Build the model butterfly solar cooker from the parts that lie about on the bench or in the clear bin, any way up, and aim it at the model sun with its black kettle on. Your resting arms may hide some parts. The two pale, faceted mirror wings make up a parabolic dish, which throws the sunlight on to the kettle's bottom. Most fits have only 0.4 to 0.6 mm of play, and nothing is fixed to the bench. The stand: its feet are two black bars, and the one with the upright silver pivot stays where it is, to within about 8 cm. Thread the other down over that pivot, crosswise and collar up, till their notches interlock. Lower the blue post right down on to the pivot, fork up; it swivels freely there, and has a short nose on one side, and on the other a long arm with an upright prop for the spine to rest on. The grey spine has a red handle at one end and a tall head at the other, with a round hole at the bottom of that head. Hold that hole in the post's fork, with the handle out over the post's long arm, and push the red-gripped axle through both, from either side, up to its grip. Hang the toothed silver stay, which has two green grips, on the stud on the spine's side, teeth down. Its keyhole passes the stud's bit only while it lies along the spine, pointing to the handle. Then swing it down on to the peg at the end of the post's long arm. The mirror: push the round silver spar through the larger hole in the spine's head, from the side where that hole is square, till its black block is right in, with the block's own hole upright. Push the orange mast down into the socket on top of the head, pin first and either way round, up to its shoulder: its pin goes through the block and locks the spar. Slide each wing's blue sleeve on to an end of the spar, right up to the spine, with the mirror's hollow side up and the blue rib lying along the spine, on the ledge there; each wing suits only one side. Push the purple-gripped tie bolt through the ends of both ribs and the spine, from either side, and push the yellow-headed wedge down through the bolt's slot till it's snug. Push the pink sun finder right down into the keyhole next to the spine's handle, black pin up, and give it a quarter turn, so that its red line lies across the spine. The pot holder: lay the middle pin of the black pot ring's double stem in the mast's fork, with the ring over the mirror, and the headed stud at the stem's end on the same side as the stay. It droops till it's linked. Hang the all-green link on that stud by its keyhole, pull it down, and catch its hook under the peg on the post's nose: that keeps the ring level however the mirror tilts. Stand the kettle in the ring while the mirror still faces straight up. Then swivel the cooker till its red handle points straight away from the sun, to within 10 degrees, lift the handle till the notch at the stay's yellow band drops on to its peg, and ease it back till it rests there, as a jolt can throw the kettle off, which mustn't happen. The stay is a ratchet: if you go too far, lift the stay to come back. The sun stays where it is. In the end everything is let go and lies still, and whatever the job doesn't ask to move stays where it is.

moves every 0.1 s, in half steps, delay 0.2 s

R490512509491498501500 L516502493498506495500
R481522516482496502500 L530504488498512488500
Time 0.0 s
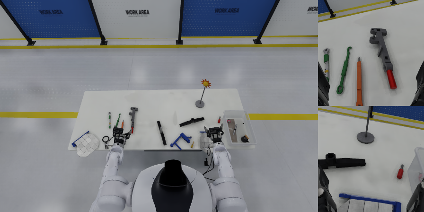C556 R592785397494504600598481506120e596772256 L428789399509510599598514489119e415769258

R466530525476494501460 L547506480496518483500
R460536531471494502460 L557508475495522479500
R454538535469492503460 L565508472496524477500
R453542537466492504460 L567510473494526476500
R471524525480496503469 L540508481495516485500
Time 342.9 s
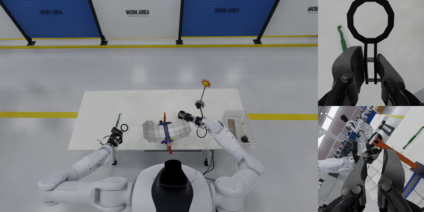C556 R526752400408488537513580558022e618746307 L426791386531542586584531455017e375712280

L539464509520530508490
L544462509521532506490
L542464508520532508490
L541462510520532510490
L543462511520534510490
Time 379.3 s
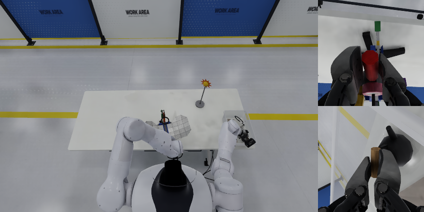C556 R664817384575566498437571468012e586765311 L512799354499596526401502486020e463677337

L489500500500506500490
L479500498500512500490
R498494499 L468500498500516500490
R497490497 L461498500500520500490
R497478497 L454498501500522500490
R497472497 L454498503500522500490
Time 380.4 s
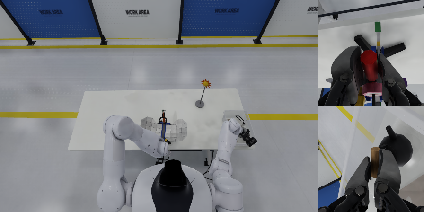C556 R663811383575566498437570467012e584766310 L497799354507597525402502519019e451671337

R501492503 L452498518500524500490e465484490
R502496501 L453496522500522500490e467486491
R502496501 L454496523502522501490
R500496500 L458498524502520501490
R500496500 L464498525502518501490
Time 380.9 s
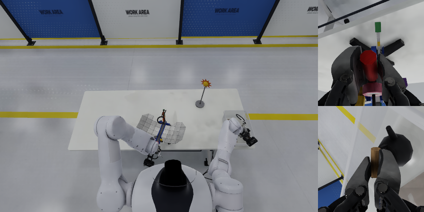C556 R663809383575566498437570467012e583766311 L486799357513597523409503541019e443667334

R500496500e488498508 L470496522502514501490
Re488498508 L475496520502510501490
L480496518500508500490
L483498517499508502490
L484498517501508503490
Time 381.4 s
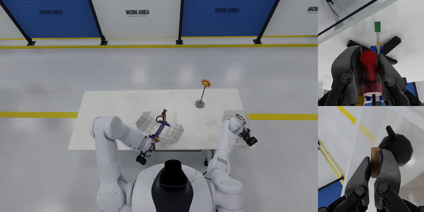C556 R663809383575566498437570468012e581766312 L479799360517596521416503554019e440665333

L488498515
L488496515502504501490
L488496515502506501490
L490496513
L496498509
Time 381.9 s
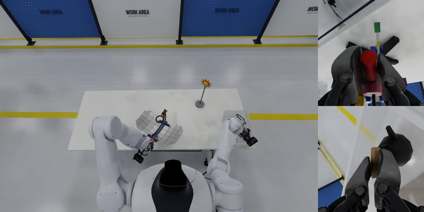C556 R663809383575566498437571468012e581766311 L476799362517597519420503559019e440664332

L497498507
L497498507
L497498507
L497498507
L497498507
L500498506
R495486507501492498490 L500498506500500500514
R491470512502484494490 L498498506500500500511
R483454515504474489490 L499488504502500501508
R478446517503468486490 L502476494
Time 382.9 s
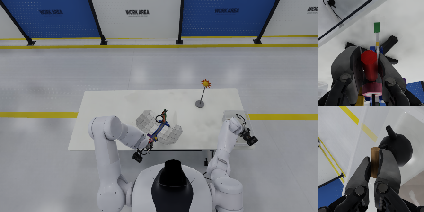C556 R663806384575566502439571466012e581767310 L474799363517597519420502560024e439664332

R471436519503464486490 L501460487499502497500
R466432521501462486490 L497450481495502496500
R460432521501462487490 L495448479489502489500
R453434520498462488490 L494450476484502485500
R450438517498464488490 L494460476480500481500
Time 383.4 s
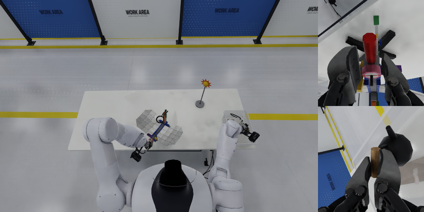C556 R656791390577557526459578452012e583772299 L473791362519597518420504560028e436658327

R450444517497466490490 L499470476476502480500
R464460509497476490490 L500482485483502484500
R462460509496476490490 L501484487483500484506
R447462513494470493490e587462476 L499482480478500480506
R460456510496474490490 L499484487483500483500e457516496
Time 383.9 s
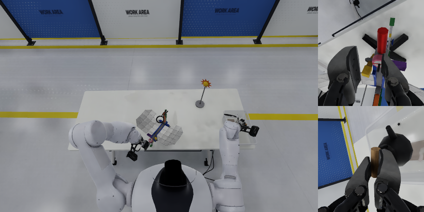C556 R644777394571553547479579442012e597771290 L473783356533594501423527558029e426656321

R453462509495476491490 L500486485483500483500
R444464510494474493490 L502484479478502480500
R451460511495474491490 L500486485481500482500
R449462510494474493490e559444504 L499488487483498483500
R444460510494474493490 L501488481480500481500
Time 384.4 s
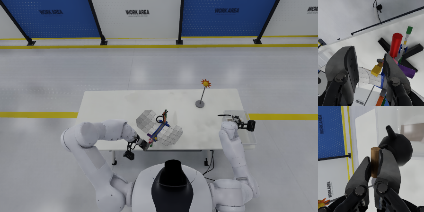C556 R632768397561552560497577436012e614761287 L473779352548587485429548551034e417660320

R448460512496476494490 L500490485481500484500
R444464510494474493490e544440513 L500490485481500484500
R441464509494474493490e545430518 L500488483480498481500
R443464508493476495490 L499490487481498482500
R441468507493476495490 L499492487481498482500
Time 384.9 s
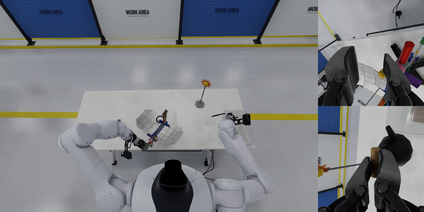C556 R618759399548553570516573434012e626747289 L473775348561574472437566540034e411665321

R439466508493474495490 L500490485480498481500
R439468508493474495490e525430523 L501492486480498481500e466544504
R441468507493476495490 L501492487481498484500e463548500
R438472505493474495490 L503490488480498481500
R438472505493474497490 L503492488481498482500
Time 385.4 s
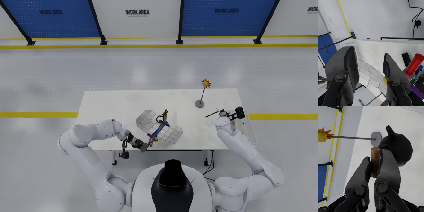C556 R602750401533556576533568435012e632732295 L473772345572558462448581525034e405673322

R438474503493476497490 L501494487481496482500
R436472505493474495490 L499494487481496482500e468548494
R438476503493476497490 L498494488481496484500e466552493
R442476505493476497490 L502492490481494484500
R436480505493474497490 L502494490481494482500
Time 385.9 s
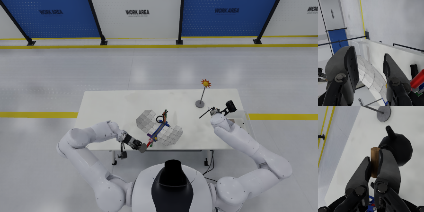C556 R584744402516561578549563440011e633717302 L473770342581539457460591508034e399683323

R442480505493478497490 L500496489481496484500
R440482504493478497490 L500498489481496484500
R438482503494476500490 L500496489479494483500e480550492
R441484502494476500490 L500498489481494484500e479550487
R441486502494476500490e479452520 L501498492481492484500
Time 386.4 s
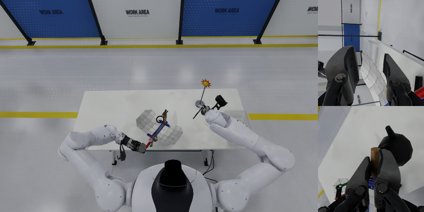C556 R567739402499566575563559449011e631702308 L473768340588519457474596490034e395693323

R436486503494476500490 L501498492478494485500
R443488503494478498490 L499500491480494486500
R441492502494478500490 L499500491482492486500e486540486
R435492500491476501490e472462521 L499500491480492486500e483544483
R442494501493476502490e471458519 L499498491480492486500
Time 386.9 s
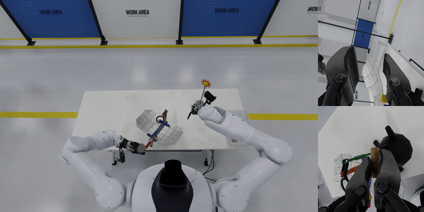C556 R549736402482571568573556461011e626693313 L473767339592499461488595471034e392703321

R445492502496476500490 L501502492480492486500
R440498500493476502490 L500502494478490485500
R442498501495478502490 L498504493481492488500
R444500501495478502490e465466518 L498502493479492487500e482542469
R437504496493474502490e460462519 L500500496477488487500
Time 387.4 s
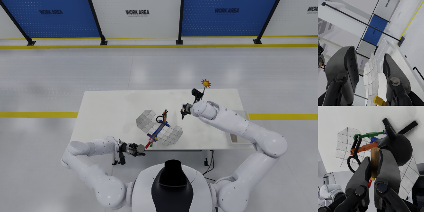C556 R532735400466575557580555476011e618686319 L473766338594482472503588453034e390711318

R449502499496478500490 L500504496481488488500e487534473
R449506499497478503490 L500504494479490487500
R439510497494472504490 L501502496477488487500
R448512495495478502490 L500504494480488490500
R452516496495478502490 L500506494480488490500
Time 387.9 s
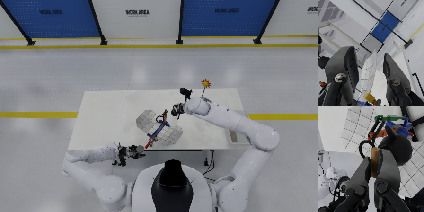C556 R516735398452576544583556493011e610680324 L473767339594468486517577438034e387721311

R440520493494472504490 L501506498477486489500
R450520495495478502490 L502506494480490492500
R457520496497480503490 L502506494478488491500
R449520493496474505490 L500510500472482489500e491524468
R456522491497478503490 L500516500468480489500e490526461
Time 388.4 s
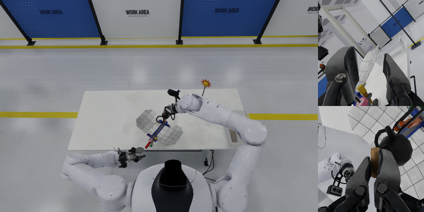C556 R502738395442576529581558510011e601680330 L473768339591460504531562428034e386725307

R473518498497488503490 L499516502468478489500
R488510502 L501518503469478492500
R499506504 L500520504470480495500
R503502503 L500522506470478495500
R503502503 L502522507469478496500e491512468
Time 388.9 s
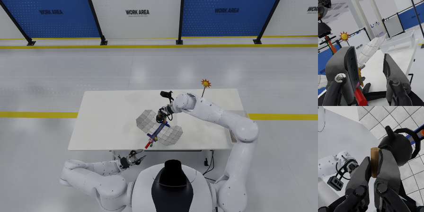C556 R494741393437575519578560519011e595682334 L472772342585458533549538422034e384729301

R501502503 L502526507470478499500e492510467
L497526514470476499500
L499530514470476499500
L500530517471476502500
L502532518473476504500
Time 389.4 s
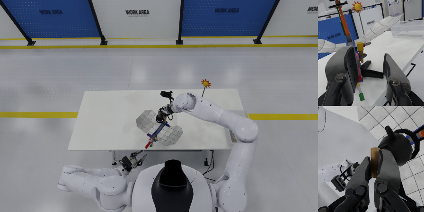C556 R494742394437575519578560519011e595682334 L471780346574471560566516426034e382731296

L500528517477480504500
L502520512484486502500
L503516510488490504500
L503514510490492503500
L503510510491492501500
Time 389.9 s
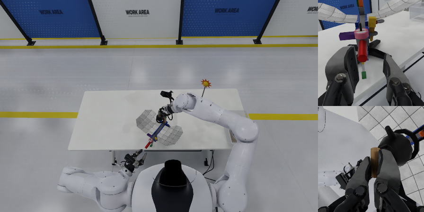C556 R494742394437575519578560519011e595682334 L470788351563488577578504437034e382732294

L505510509493492502500e501508492
L506506507495494502500
L504506506493494502500
L502508505493494502500
L502504505
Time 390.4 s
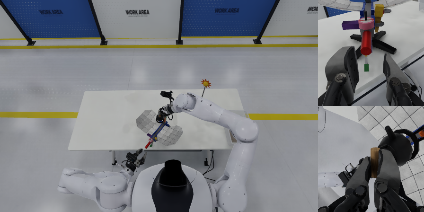C556 R494742394437575519578560519011e595682334 L469792353557496582582501443034e382733293

L504500501
L506498502
L504498501
hold
hold
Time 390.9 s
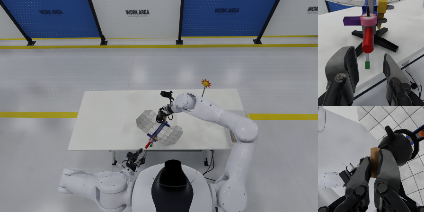C556 R494742394437575519578560519011e595682334 L469793354556499583583500444034e383733294

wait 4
L507500514
L512502529501502498500
L516500536
L515498534
L513498527
L511498522
L509498516500502500500
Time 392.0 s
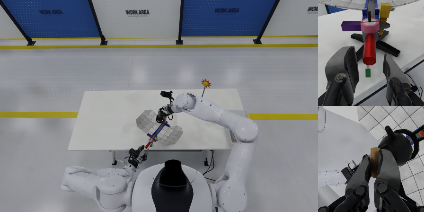C556 R494742394437575519578560519011e595682334 L473794360556498583583500444034e384735296

L509498514
L507498514
L509498514
L504498510
L503498508
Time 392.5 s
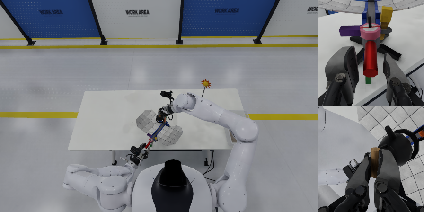C556 R494742394437575519578560519011e595682334 L475794364557498582582500443034e386736298

L503500508
L504500506
L501498503
L499498502500500500466
L499498502500500500466
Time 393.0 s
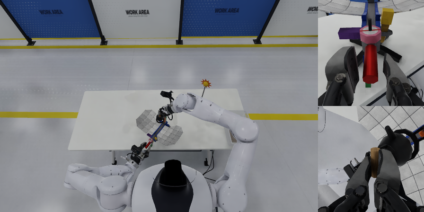C556 R494742394437575519578560519011e595682334 L476794365557498582582500443034e386736299

L499498502500500500479
L499498502500500500484
L499500502500500500484
L500500500500500500484
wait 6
R500504500501500498490
R498508499500500496490
R497512497
R499512497
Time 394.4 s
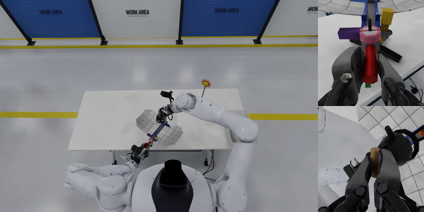C556 R494742394437576519578560519011e594683334 L476794365557498582582500443017e386736299

R500516500
R501518498
R499512497
R499510497
R499510497
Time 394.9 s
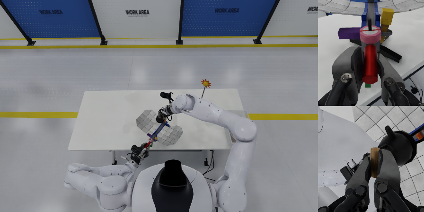C556 R494745394438576519579559519011e594683335 L476794365557498582582500443017e386736299

R499510497
R499508497
R501504498
R501504498
R501504498
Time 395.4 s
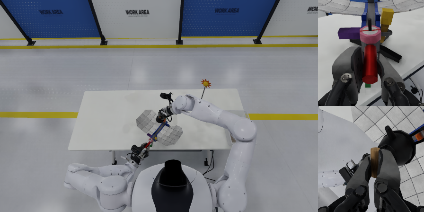C556 R494746394438576519579559519011e594684335 L476794365557498582582500443017e386736299

R501504498
R501504498
R500500500
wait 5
R500498500
R500496500
R500496500
R500496500500500500514
R500496500500500500511
R500496500502500501508
R499496502
hold
hold
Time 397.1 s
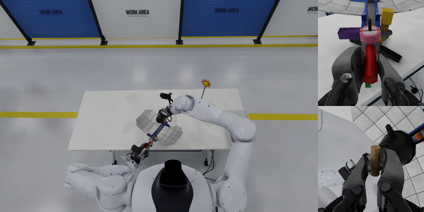C556 R494747394439577519579559519020e594684335 L476794365557498582582500443017e386736299

R507488498
R514482497
R527474491499502502500
R536470484499502504500
R549484474498508510500
R555502464497514514500
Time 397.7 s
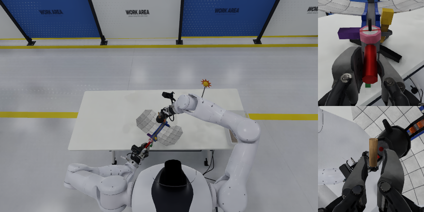C556 R498743393438576520578559518020e598683332 L476794365557498582582500443017e386736299

R538510470496508509500
R531524469498508510500e553538474
R539536466499516514500e569554463
R543544461496518516500
R539542457500516517500
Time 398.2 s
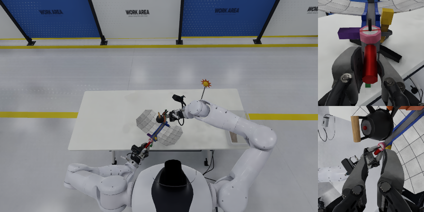C556 R510743388433569527573567510020e613687324 L476794365557498582582500443017e386736299

R542544459503518520500
R537544461500516517500
R535546460500518515500
R539546462504522517500
R534544464501516513500
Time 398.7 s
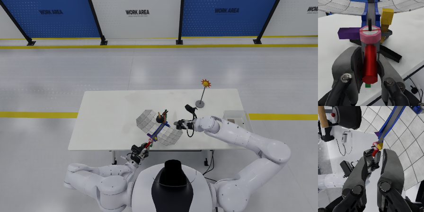C556 R521752380429557540563578500020e629699310 L476794365557498582582500443017e386736299

R533544461502516516500 L498500499
R540544464507522520500 L497500497
R534546464503518514500
R532542463503516514500 L494500500500502500490
R538542464506520517500 L491500501500504500490
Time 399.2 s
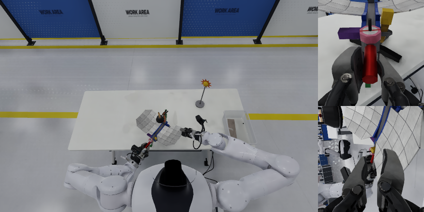C556 R531762373430544556550586496020e637708295 L476794365557498582582500443017e386736299

R535546466500518515500 L493500502
R536542465502516516500 L490500504502506501490
R544542466508518518500 L486500507502508501490
R542546465503518514500 L486500507502508501490
R544546466501516513500 L486500507502508501490
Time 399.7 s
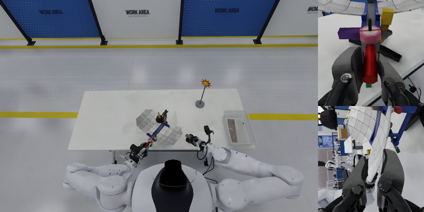C556 R540769367434528570536593496020e639712284 L474794366560498580580499440017e385735299

R550542466506518517500 L486500509500510500490
R555548466505518515500 L485500511500510500490
R553548463501516513500 L485500511502510501490
R555544464503514514500 L485500511502510501490
R557544465503514514500 L486500509502508501490
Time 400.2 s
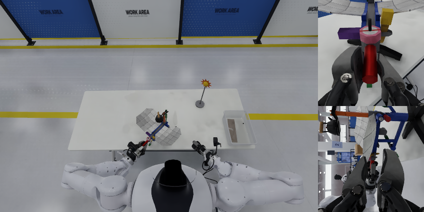C556 R552777359443514581522598499020e640714280 L471794368566498575575499434017e384732299

R538536474499510508500 L489500506
R532528478500506506500e498512493 L489500506500506500490
R532520478503506510500e499512491 L488500508500508500490
R538524481502508507500 L488500508502506501490
R530520484500506504500 L491500505502504501490
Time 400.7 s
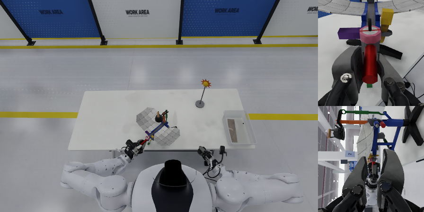C556 R563784353449505586511599501020e640717280 L469794371571498570570499429017e384731300

R522514487500504504500 L491500505500504500490
R517512490 L491500505500504500490
R513512490499502504500 L491500507502504501490
R513510490 L491500507502504501490
R513510490499502502500 L491500505500504500490
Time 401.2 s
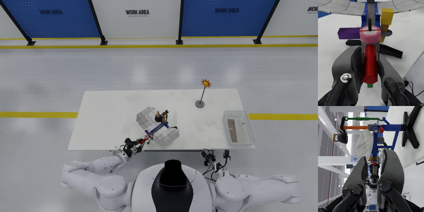C556 R569787350452501588506600502020e639718279 L468794372574498567567499426017e384730300

R512510492 L493500506500504500490
R507508494 L493500506
R501504496 L491500505502504501490
L494500504
L497500503
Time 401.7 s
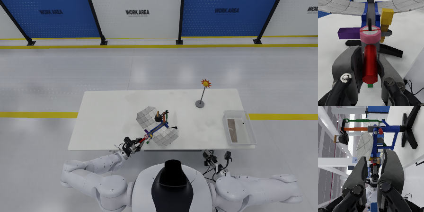C556 R571788349453501588505600502020e639719280 L466794373576498564564500424017e384730301

hold
hold
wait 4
R500500500499502502540 L497498503500502500490
R500500500499502502540 L496498505499504502490
R500500500500500500540 L495494507497504503490
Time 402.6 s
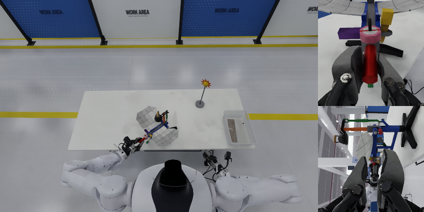C556 R571788348454501589505600502026e639719280 L466794374577498563563500423017e384729301

R500500500500500500523 L495488507496504505490
R500500500502500501511 L498480506494502509490
L499476504492502510490
L501470503492502510490
L503468503492500510490
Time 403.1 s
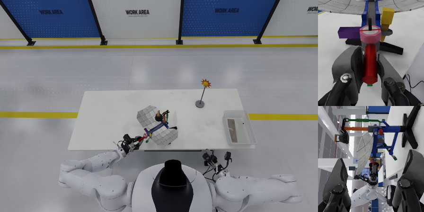C556 R571788348454500589504600502073e639719280 L465792375579504561561500421017e382726300

L506468502492500510490
L505468504491500512490
L507468505491500512490
L507466505492500510490
L509466506494500510490
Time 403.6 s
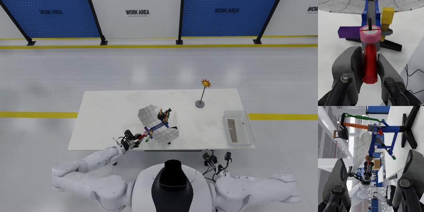C556 R572789348454500589504600502073e639719280 L466786376578518560561499421017e379719295

L509468506494500510490
L509466506492500510490
L510466506492500510490
L510468506494502510490
L512468509494502510490
